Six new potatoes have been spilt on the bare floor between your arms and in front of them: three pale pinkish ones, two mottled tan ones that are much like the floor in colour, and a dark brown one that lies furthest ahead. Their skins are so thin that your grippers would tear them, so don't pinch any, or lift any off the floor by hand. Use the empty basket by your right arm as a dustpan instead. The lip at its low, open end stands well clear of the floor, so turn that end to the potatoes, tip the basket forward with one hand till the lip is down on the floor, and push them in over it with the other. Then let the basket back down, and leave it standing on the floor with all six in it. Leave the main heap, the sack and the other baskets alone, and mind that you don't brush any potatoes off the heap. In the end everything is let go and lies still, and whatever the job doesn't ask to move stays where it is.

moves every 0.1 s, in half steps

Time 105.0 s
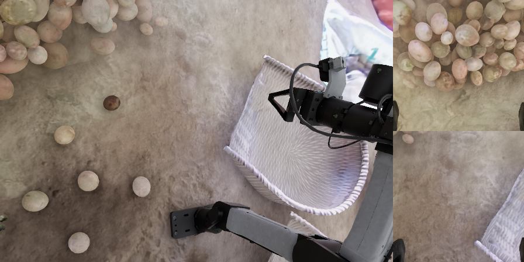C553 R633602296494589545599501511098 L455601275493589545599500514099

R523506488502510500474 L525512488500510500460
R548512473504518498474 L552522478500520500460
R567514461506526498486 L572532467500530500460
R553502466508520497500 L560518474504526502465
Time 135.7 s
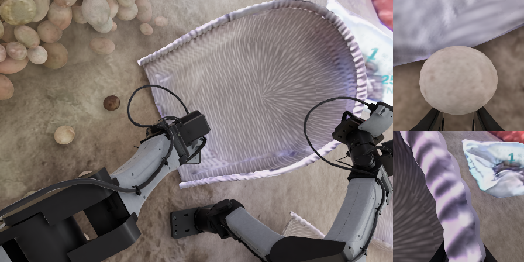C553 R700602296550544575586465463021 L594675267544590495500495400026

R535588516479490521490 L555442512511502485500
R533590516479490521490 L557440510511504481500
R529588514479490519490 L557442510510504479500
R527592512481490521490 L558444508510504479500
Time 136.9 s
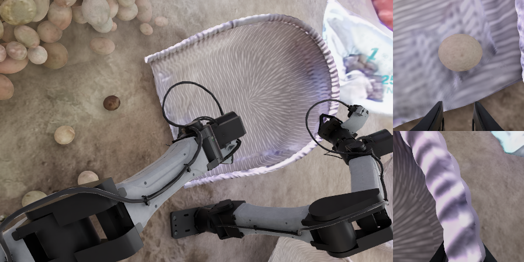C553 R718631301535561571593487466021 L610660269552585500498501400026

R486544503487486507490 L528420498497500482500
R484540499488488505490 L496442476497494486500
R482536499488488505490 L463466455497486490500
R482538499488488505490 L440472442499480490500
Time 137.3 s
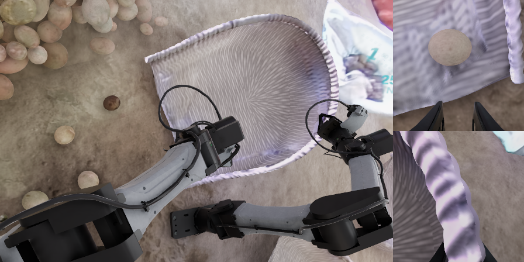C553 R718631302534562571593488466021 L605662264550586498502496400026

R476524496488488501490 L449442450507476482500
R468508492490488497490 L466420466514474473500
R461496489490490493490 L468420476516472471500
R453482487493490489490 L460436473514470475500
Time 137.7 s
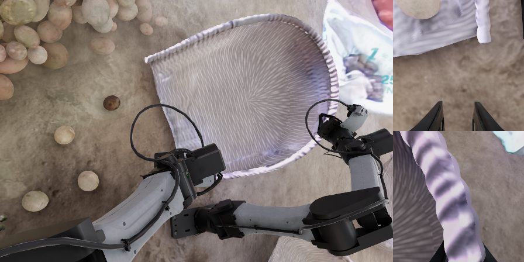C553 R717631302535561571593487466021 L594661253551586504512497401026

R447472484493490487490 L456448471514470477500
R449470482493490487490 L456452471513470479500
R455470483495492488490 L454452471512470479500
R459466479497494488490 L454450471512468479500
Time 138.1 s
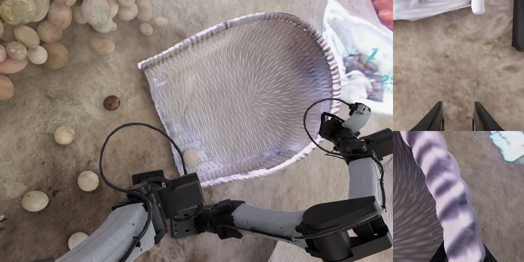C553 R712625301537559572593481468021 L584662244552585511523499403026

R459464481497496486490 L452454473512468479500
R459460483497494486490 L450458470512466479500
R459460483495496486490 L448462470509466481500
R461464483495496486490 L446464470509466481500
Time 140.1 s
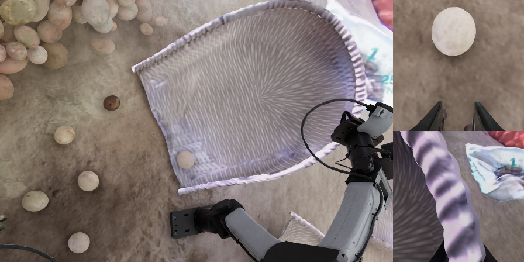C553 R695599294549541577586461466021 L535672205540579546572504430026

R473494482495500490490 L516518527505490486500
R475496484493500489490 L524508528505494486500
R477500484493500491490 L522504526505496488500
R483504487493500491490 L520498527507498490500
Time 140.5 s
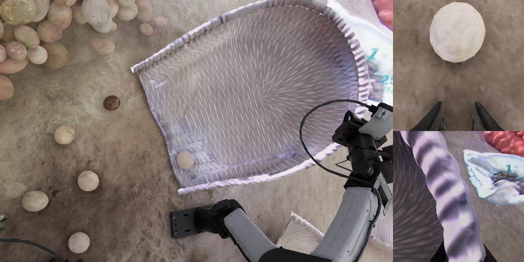C553 R692596293550537578584459465021 L537676208541578547574501433026

R485508487492500493490 L518496525507500492500
R485508487492500493490 L514496525506500494500
R485506487490500493490 L512498525508502497500
R485506489490500493490 L510498525506502498500
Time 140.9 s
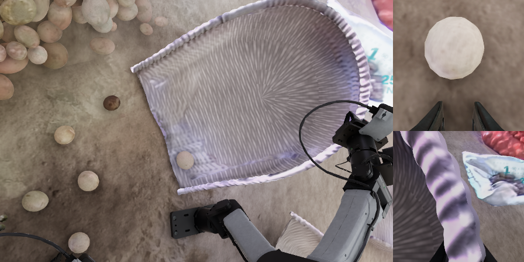C553 R691594292551536578584458465021 L540677210542577547575500433026

R487510489490500493490 L507496521506502498500
R489512491490500493490 L501494516
R490512493490500495490 L497496512
R492516493490500495490 L495496510
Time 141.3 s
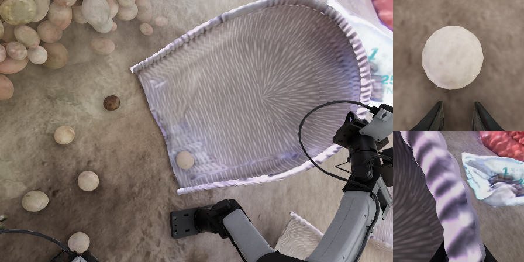C553 R690594292551535578583457465021 L541677211543577547574500433026

R492516493490500495490 L495494512
R494516494490500495490 L495494512
R494516494490500495490 L495496512
R492516493490500495490 L495496510
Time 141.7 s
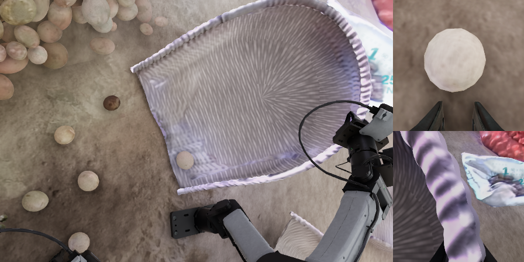C553 R690594292551535578583457465021 L541677211543576548574500433026

R492516493490500495490 L496496506
R494516494490500495490 L498496504
R494516494490500495490 L500496502
R494516494490500495490 L500496502
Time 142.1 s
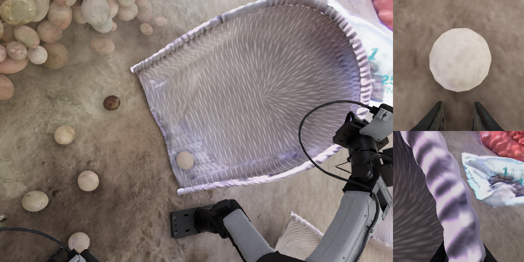C553 R690593292551535578583457465021 L540677212543576548574501433026

R494516494490500495490 L502496502
R494516494490500495490 L502496500
R494516494490500495490 L502496500
R494516494490500495490 L502496500
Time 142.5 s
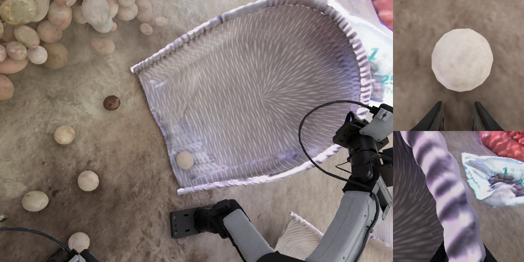C553 R690593292551535578583457465021 L540677212543576548574501433026

R494516494490500495490 L504496500
R494516494490500495490 L504496498
R494516494490500495490 L504498498
R494516494490500495490 L504498498
R494516494490500495490 L504498498
R494516494490500495490 L504498498
R494516494490500495490 L504498498
R494516494490500495490 L504498498
R494516494490500495490 L504498498
R489512489492500493490 L516498507
R483508487494498494490 L527500518498502500500
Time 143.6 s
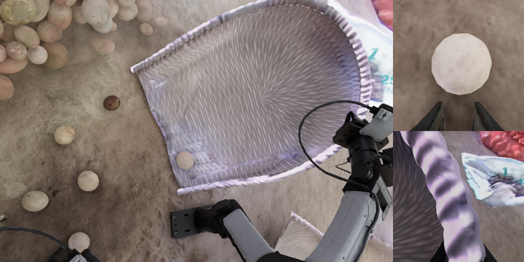C553 R689593292552535578583457465021 L541676213543576549575501433026

R483508487494498494490 L536502531498506502500
R487512489492498493490 L542506535496512504500
R492516493492498495490 L546510533494518506500
R494518494490500495490 L550510532492522505500
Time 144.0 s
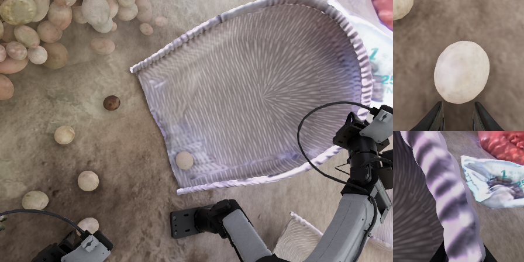C553 R688592291552533579583456464021 L546676222542576550575502434026

R494518494490500495490 L556510528492526505500
R497518492490500495490 L562510524492528505500
R497520490490500497490 L566510525490530503500
R499520490490502497490 L569508523490532503500
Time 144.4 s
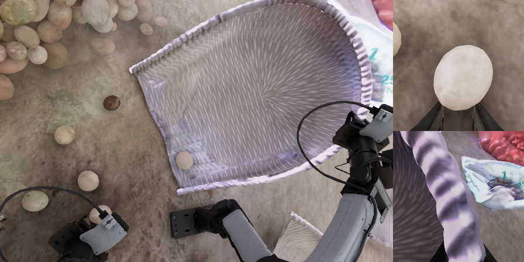C553 R688592292551533579583456465021 L553676229542578545571503429026

R499520490490502497490 L566508525490532503500
R499520490490502497490 L569508523490532503500
R499520490490502497490 L569508523492532503500
R499520490490502497490 L569508521490534501500
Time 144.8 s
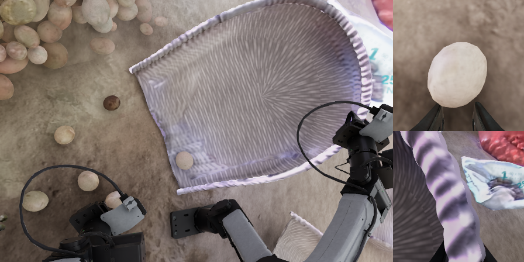C553 R688592292551533579583456465021 L562676236544581539563503423026

R499520490490502497490 L569508521492534501500
R499520490490502497490 L569510519490534501500
R499520490490502497490 L569510517492536503500
R499520490490502497490 L567512517490536503500
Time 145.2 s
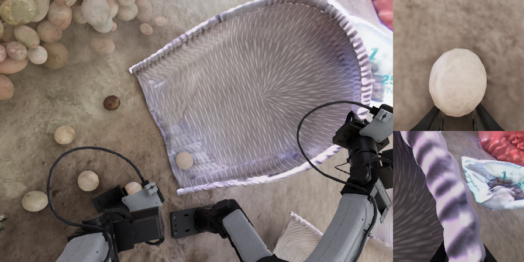C553 R688592292551533579583456465021 L572676243547582533554503416026

R499520490490502497490 L563514514492536505500
R499520490490502497490 L561518514492536505500
R499520490490502497490 L560520508492538505500
R499520490490502497490 L562520506492538501500
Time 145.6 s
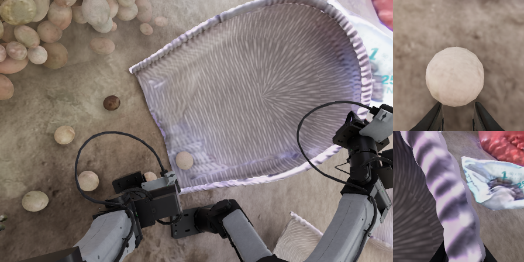C553 R688592292551533579583456465021 L582676249549583527543504410026

R499520490490502497490 L562518502492538499500
R499520490490502497490 L560518500492536497500
R499520490490502497490 L545518493492530497500
R499520490490502497490 L541518489492528497500
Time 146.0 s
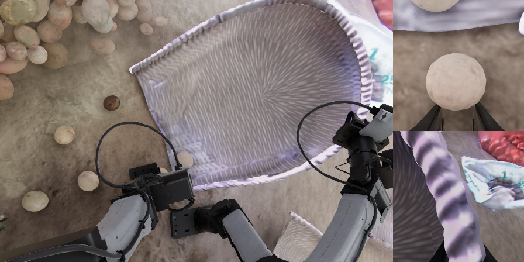C553 R688592292551533579583456465021 L590676252552583522533504406026

R499520490490502497490 L535520486492524497500
R499520490490502497490 L537520487490522497500
R499520490490502497490 L527520486490518497500
R499520490490502497490 L523518488492516497500
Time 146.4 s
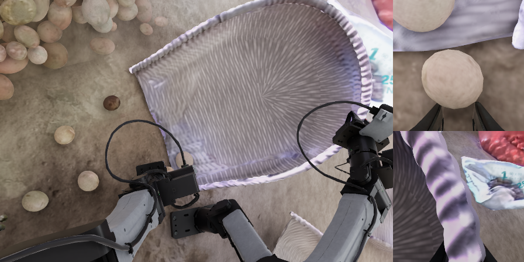C553 R688592292551533579583456465021 L594676253554582518526504404026

R499520490490502497490 L521516487492516497500
R499520490490502497490 L525516490492516497500
R499520490490502497490 L527518490492516497500
R499520490490502497490 L527520490492516497500
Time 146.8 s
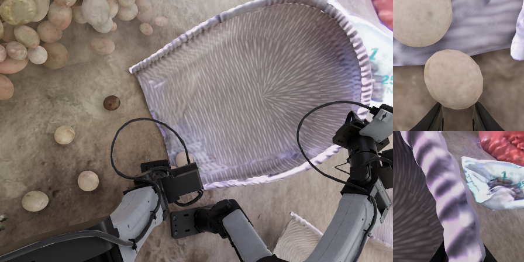C553 R688592292551533579583456465021 L597676253555582516523504403026

R499520490490502497490 L521520487490514497500
R499520490490502497490 L517520487492512497500
R499520490490502497490 L515516487492510495500
R499520490490502497490 L515514487492510495500
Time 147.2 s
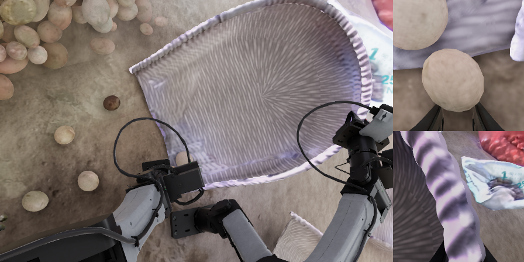C553 R688592292551533579583456465021 L597676253554583515521504402026

R499520490490502497490 L515514489492510495500
R499520490490502497490 L515514489492508495500
R499520488490502497490 L515512487492508495500
R499520490490502497490 L513506489494506494500
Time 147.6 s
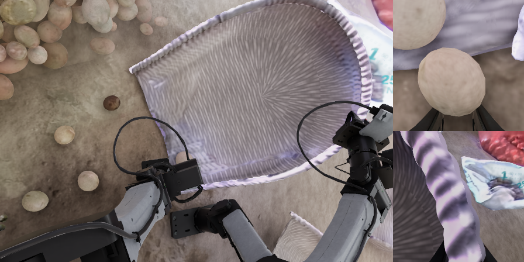C553 R688592292551533579583456465021 L598678253554583512520501402026

R499520490490502497490 L511502491498504496500
R499520490490502497490 L510502495
R499520490490502497490 L510502495
R499520490490502497490 L510502495
R499520490490502497490 L522486498498502504500
R499520490490502497490 L534468498497502512500
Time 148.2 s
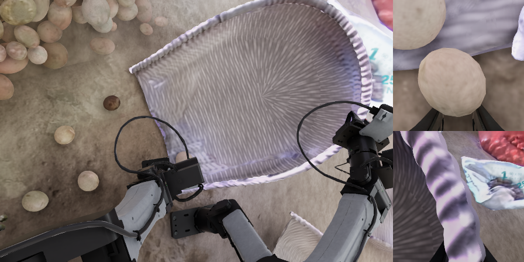C553 R688592292551533579583456465021 L598678253551585510520500402026

R518540499488502505490 L540458501497502516500
R539560509483502511490 L548446501499504510500
R539560509483500511490 L548448501
R547572513483500515490 L552446502507504490500
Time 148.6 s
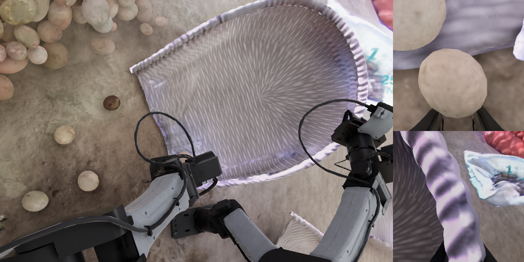C553 R692597294550538578585459466021 L598676253538592505520497402026

R547572511483500517490 L556444502509504489500
R549576513481500519490 L554448504509502491500
R551584516481500521490 L548452503509502489500
R549584513481500521490 L544458501509502487500
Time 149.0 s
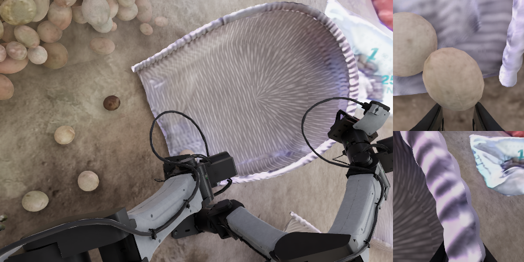C553 R701607297546547575588466467021 L605669254542591506518498402026

R541576513483498519490 L520472501504500496500
R537576515485494519490 L508480507
R533574516487492517490 L502486506
R533578518489492517490 L494490502501498508500
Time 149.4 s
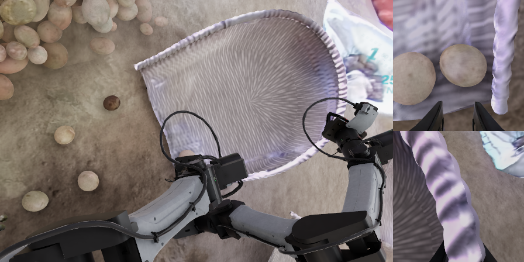C553 R708620299541557571591475467021 L610665254547588507517499401026

R531582518489490519490 L496484502499496510500
R529582520491490519490 L502476504499496510500
R519562515493490514490 L502478502499496510500
R509548511493490512490 L502470500499496508500
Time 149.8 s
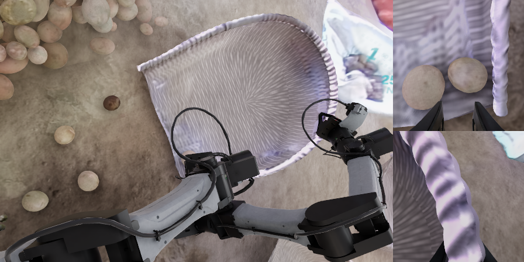C553 R714629302535561571594482470021 L615660256549587508517500401026

R504548504491494511490 L502466498499496508500
R500542502491496511490 L506456496500496502500
R496536498491496509490 L504448496500496498500
R492530497491496507490 L463474507498494502500
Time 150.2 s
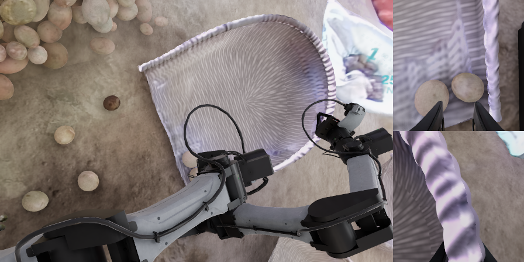C553 R715631302533561572594484470021 L619653257552585509516501401026

R492528497491496507490 L432494521498490504500
R492528497491496507490 L408504532498486506500
R484516495492496503490 L406478548502484498500
R477500490494498500490 L420452559507484488500
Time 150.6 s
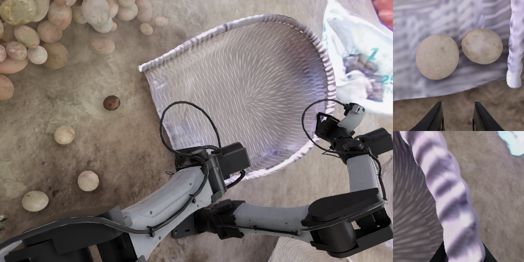C553 R716632302533561572594484470021 L605661259545589508521498402026

R469486488494498496490 L424448557509486485500
R461474483497498492490 L424458549509488487500
R457466481497498490490 L423468545507490490500
R457466479499498490490 L421474545507490492500
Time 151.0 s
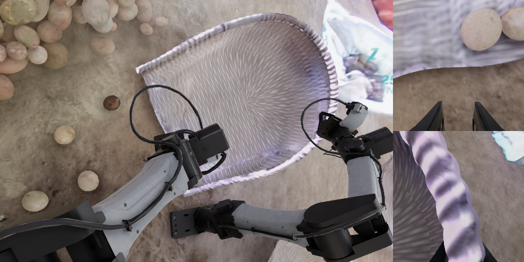C553 R712627301536560572593479470021 L593660267548587512527498404026

R461466479499498492490 L419476544507490492500
R461462481501498490490 L415476544506490494500
R461456483501498488490 L415476544506490494500
R459450485503498488490 L417476542506490494500
